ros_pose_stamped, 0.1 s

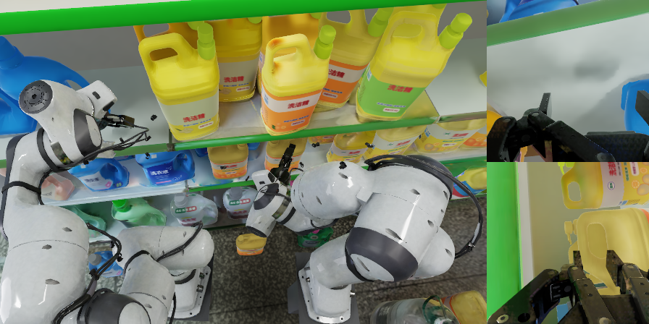R 386 -117 230, 92 -37 -14, -12 6 -99, 32. L 355 444 399, 47 -1 -88, 4 100 0, 87. Camera -183 47 1138, 49 1 -87, 3 -100 1
right_pose: {position: {x: 0.3862, y: -0.1171, z: 0.2299}, orientation: {x: -0.419, y: 0.626, z: -0.542, w: 0.372}}
right_gripper: {position: 0.0320}
left_pose: {position: {x: 0.3552, y: 0.4438, z: 0.3986}, orientation: {x: 0.018, y: 0.970, z: -0.003, w: 0.241}}
left_gripper: {position: 0.0875}

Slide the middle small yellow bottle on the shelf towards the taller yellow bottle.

right_pose: {position: {x: 0.4048, y: -0.1231, z: 0.2299}, orientation: {x: -0.419, y: 0.613, z: -0.550, w: 0.383}}
right_gripper: {position: 0.0318}
